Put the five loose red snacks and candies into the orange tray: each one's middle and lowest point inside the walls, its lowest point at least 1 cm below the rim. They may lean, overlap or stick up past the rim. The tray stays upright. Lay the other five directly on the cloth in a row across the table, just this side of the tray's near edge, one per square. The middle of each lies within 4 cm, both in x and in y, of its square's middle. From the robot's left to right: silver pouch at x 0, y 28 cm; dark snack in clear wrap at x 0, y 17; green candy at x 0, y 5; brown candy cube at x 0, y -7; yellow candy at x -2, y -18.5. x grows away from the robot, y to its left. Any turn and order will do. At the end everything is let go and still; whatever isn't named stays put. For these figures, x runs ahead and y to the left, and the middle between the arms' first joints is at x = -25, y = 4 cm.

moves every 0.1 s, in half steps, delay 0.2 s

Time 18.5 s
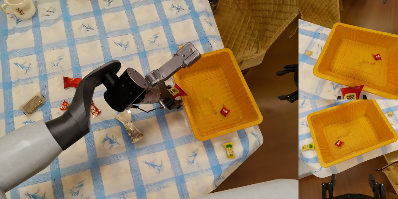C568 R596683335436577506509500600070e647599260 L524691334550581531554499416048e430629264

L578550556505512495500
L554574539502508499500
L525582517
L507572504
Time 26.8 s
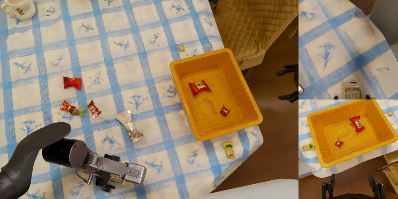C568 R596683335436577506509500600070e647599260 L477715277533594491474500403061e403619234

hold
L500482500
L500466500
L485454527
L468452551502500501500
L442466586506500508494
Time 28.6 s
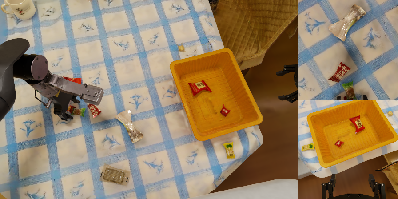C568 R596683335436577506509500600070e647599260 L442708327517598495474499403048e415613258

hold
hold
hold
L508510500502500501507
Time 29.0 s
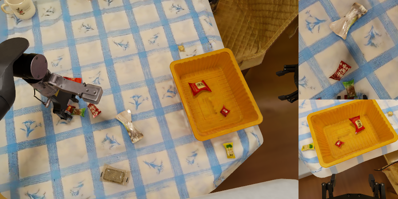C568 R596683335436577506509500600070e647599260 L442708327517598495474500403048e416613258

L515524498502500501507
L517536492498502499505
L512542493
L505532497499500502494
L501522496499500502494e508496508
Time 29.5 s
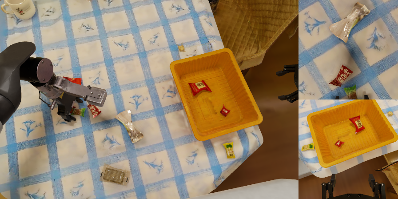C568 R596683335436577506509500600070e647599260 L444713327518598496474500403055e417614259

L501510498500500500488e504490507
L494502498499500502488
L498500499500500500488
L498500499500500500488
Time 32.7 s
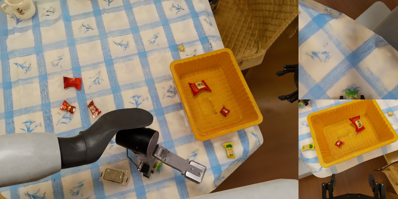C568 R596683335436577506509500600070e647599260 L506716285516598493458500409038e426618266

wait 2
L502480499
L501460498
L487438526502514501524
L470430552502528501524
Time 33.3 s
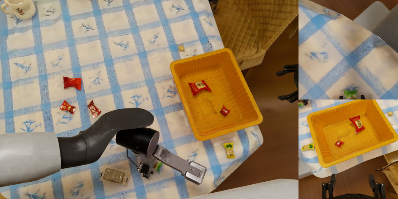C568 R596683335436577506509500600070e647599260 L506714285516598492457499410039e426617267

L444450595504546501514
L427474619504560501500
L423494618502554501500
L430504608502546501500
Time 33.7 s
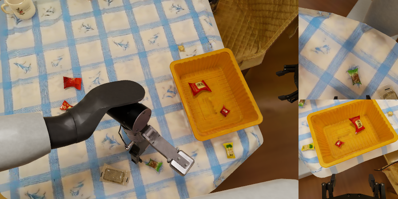C568 R596683335436577506509500600070e647599260 L496703299513598487428500430062e426607269

L452514572501524502500
L475518541501506502500e526488517
L493512513e516488510
L494500509
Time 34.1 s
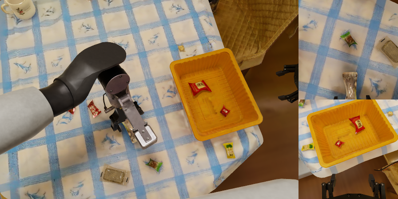C568 R596683335436577506509500600070e647599260 L487704314510598485416500446062e430605272

hold
hold
hold
hold
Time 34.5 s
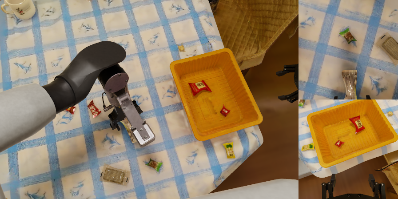C568 R596683335436577506509500600070e647599260 L486705315509598485415500447062e432604273

L505508495500498500508
L508518492500496500509
L512534485498488499506
L513544483498482499500
L510542484498488499500e508512502
L505534489e509508504
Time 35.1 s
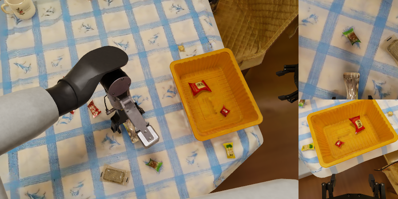C568 R596683335436577506509500600070e647599260 L487709315510599486419500441070e433606273

L499522498500500500494
L499516498500500500494
L501510498500500500488
L501504498500500500488
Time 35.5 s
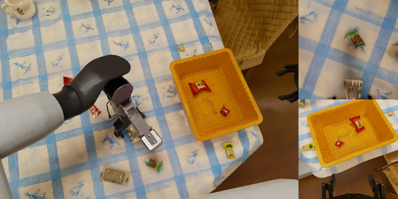C568 R596683335436577506509500600070e647599260 L488715313510598486421500439067e434608274

L500502500500498500488
L501502498500498500488
L501502498500500500488
L501502498501500498488
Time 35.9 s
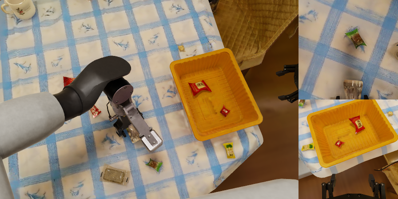C568 R596683335436577506509500600070e647599260 L488716313510599486421500438049e434608274

L501502498500500500488
L499502498500500500494
L499502498500500500494
L499488498500500500494
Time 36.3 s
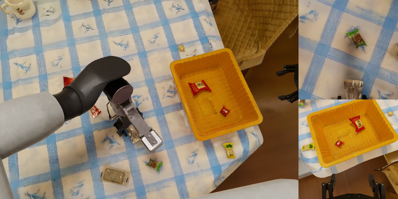C568 R596683335436577506509500600070e647599260 L488716313511599487421500439047e434608274

L499474498500500500504
L485452488500498500500
L474436474500496500500
L446446446502488501500
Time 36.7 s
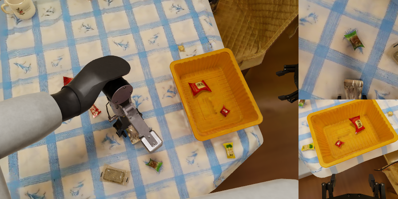C568 R596683335436577506509500600070e647599260 L488713312510598486421499439047e432606272

L427460423502482499500
L415480407501480498500
L415488405501480498500
L416498403500480500500
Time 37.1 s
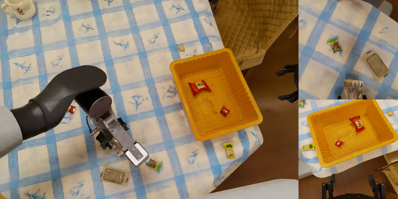C568 R596683335436577506509500600070e647599260 L476704299512598487427500431047e417599261

L417504406500480500500
L427518415501482498500
L435528425501484498500
L458540449500490500500
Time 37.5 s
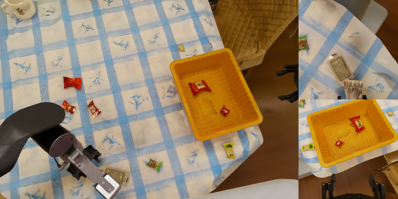C568 R596683335436577506509500600070e647599260 L458705279513599489437500422047e403597240

L479548472e492536469
L491538487e497536487
L498528493
L499514504501498498515
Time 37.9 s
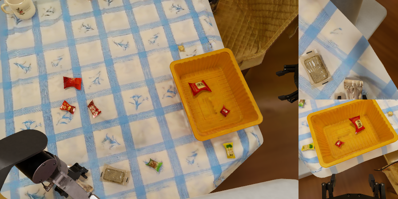C568 R596683335436577506509500600070e647599260 L451714270514599490442500419047e398601229

L501506504500498500515
L501502504500500500511
L501500504
L498498506
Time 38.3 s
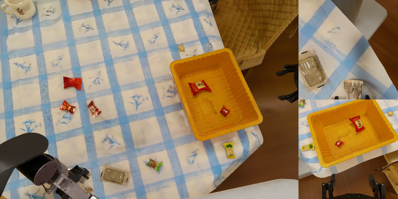C568 R596683335436577506509500600070e647599260 L451716269514598489442499418060e398603229

L499498504
L499498504
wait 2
L499480504
L499460502
L494436531502496499494
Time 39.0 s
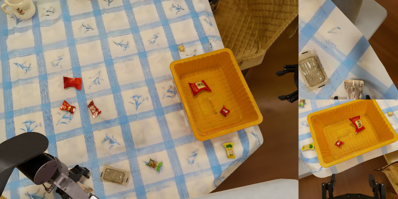C568 R596683335436577506509500600070e647599260 L450714270514598489442499418061e398602229

L486422560502494499494
L472440606504490501489
L465462631501486502492
L461480641501486502500
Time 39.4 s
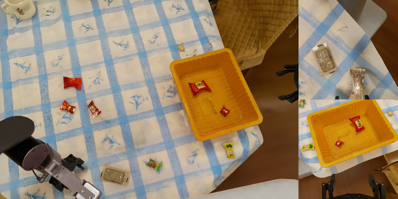C568 R596683335436577506509500600070e647599260 L448703278515598489445500416055e399599229

L463492641504486501500
L462506637502484501500
L462512635499484502500
L466526621499488502500
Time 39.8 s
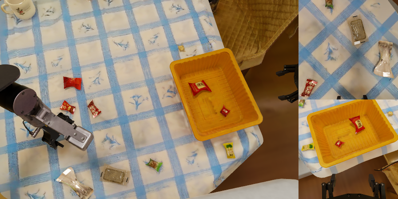C568 R596683335436577506509500600070e647599260 L440699310517598493456501410049e407600247

L471536610499490502500
L481542565499494502500
L494540530
L497526505
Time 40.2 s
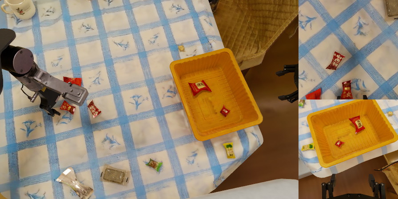C568 R596683335436577506509500600070e647599260 L434704330516598493461500408049e417605261

L500510500
hold
hold
hold
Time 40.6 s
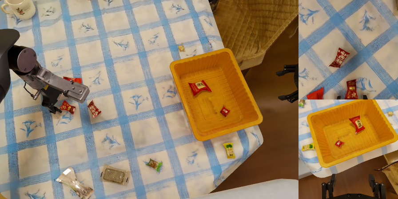C568 R596683335436577506509500600070e647599260 L434708332516599494462500407049e421609264

L507514496
L516526494
L519536491
L515540491
L505532495498500499494
L501520498498498499494
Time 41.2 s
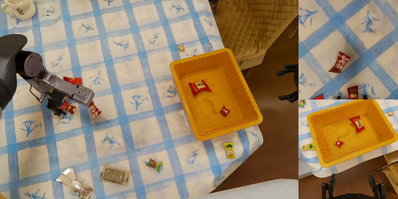C568 R596683335436577506509500600070e647599260 L437714331516599494462501408049e422611265

L498510499500498500488
L501504498500500500488
L501500498500500500488
L501500498500500500488
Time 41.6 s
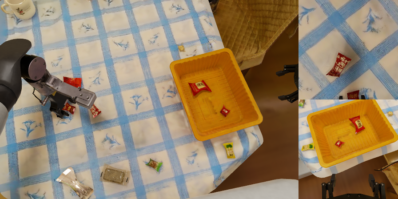C568 R596683335436577506509500600070e647599260 L437716331516598494463500407035e423613265

L499500498500500500488
L498500499500500500488
L498500499500500500494
L498500499500500500494
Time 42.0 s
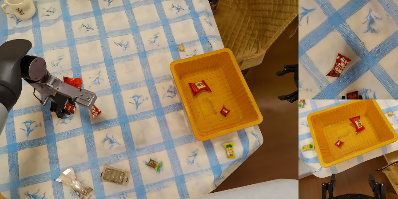C568 R596683335436577506509500600070e647599260 L437716331516598494462500407029e423613265

L498486499500500500494
L498472499500500500504
L504434501
L512404501
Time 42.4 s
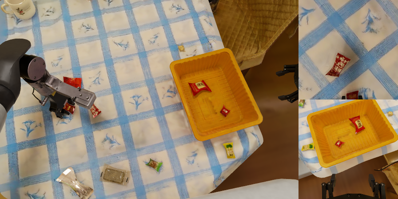C568 R596683335436577506509500600070e647599260 L437715330516598493462500407029e422611265

L544394505501494496500
L574402501500490494500
L608436498499486489500
L625470496497482489500e515476514
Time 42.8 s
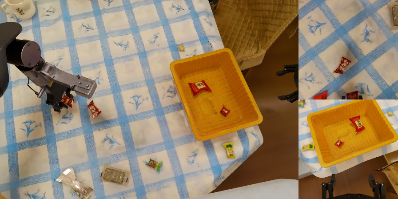C568 R596683335436577506509500600070e647599260 L445695330518598493467499406029e418602263

L639490491497482489500e523486523
L637496491499482489500
L637498489497480487500
L639500489497480487500
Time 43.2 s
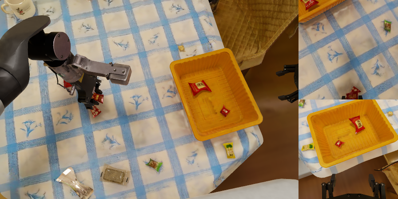C568 R596683335436577506509500600070e647599260 L467691329526596495481500402029e421599265

L641500490499482487500
L642500486500482485500
L642500486500480485500
L642500486500480485500
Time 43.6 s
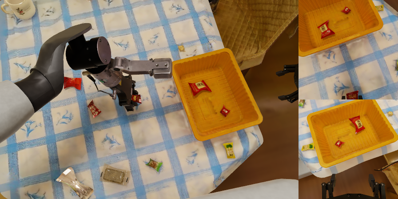C568 R596683335436577506509500600070e647599260 L495691328535594500498501400029e426603269

L643500484500482485500
L643500484500482485500e558574515
L640510485499482487500e567582512
L641522483499484487500
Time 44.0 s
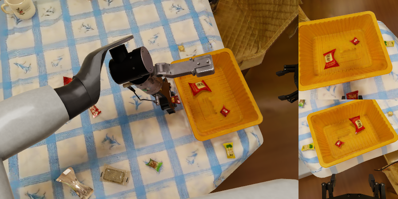C568 R596683335436577506509500600070e647599260 L523691327542590508514501401029e436612273

L605554486499490489500
L572580486498494493500
L531584494
L515574491
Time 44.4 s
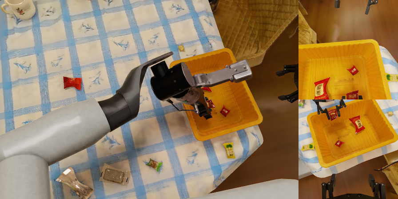C568 R596683335436577506509500600070e647599260 L546698326548587513524501403029e449626275

L502552499
L501534496
L502514499501500498515
L502508499500500500515
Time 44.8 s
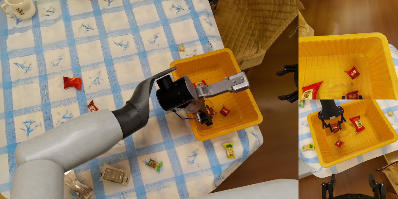C568 R596683335436577506509500600070e647599260 L549711325548587513525500403029e454633273

L502504499500500500510
hold
hold
hold
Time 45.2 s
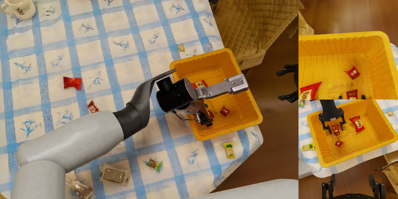C568 R596683335436577506509500600070e647599260 L549713325548587513525500403042e455633273

hold
L500480500
L500460500
L477422508500500500521
L453398514499500502521
L412410528502502509513
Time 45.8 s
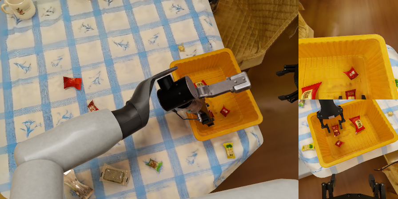C568 R596683335436577506509500600070e647599260 L548707324548587512525500403046e452631273

L384434533503504513500
L363462540504502516500
L362476538504504518500
L358490535501504519500
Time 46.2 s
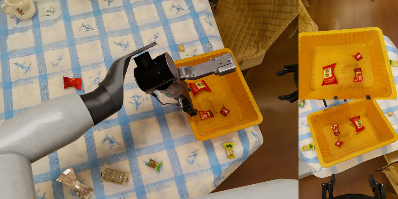C568 R596683335436577506509500600070e647599260 L527691330542590511523502403062e439617274

L358494537504504518500
L353498540504504518500
L356498536502504517500
L356496536504504518500e470480482
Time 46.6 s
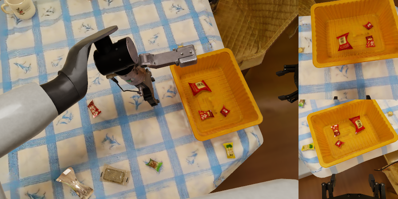C568 R596683335436577506509500600070e647599260 L502691336532594511518506402062e430608271

L356496536504504518500e472488480
L361500534502502517500
L360502535504504518500
L361512534504504516500
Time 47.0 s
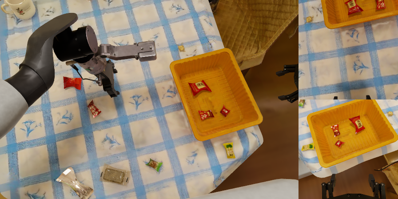C568 R596683335436577506509500600070e647599260 L473691343520597512512510401062e424604268

L359522533502502515500
L379544526501500511500
L404562520500500506500
L446560508
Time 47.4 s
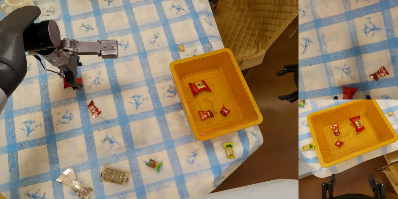C568 R596683335436577506509500600070e647599260 L443695351510598514506514401062e424604267

L479546503
L498524499
L499508498
hold
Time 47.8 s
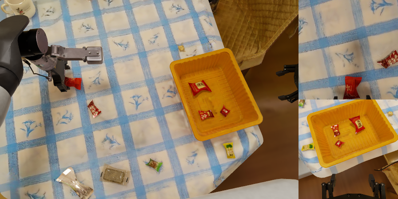C568 R596683335436577506509500600070e647599260 L436704352509599514506514401062e426609268

hold
L505516503502500501508
L511532507502500501508
L512546503498500499506
L508550502
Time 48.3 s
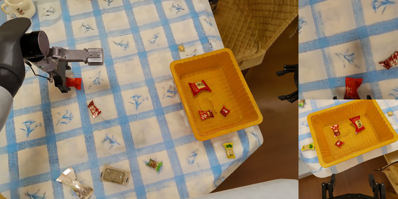C568 R596683335436577506509500600070e647599260 L436707352508599515506515401067e427611269

L502540501499500502494
L501526498499500502494
L500510500500500500488
L500504500500500500488
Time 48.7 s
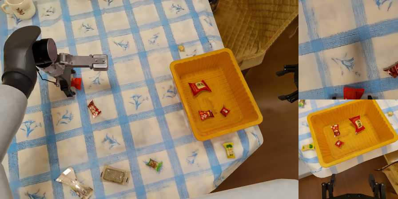C568 R596683335436577506509500600070e647599260 L438715353508599514506514401067e432616271

L500502500500500500488
L502502501500500500488
L500502500500500500488
L501502498500500500488
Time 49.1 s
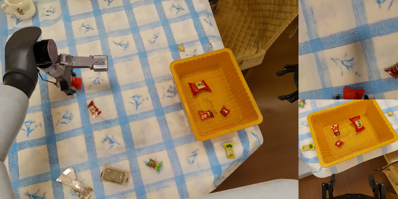C568 R596683335436577506509500600070e647599260 L437715353508599514506514401052e433617271

L501502498500500500488
L501500498500500500488
L501500498500500500494
L500502500498500499494
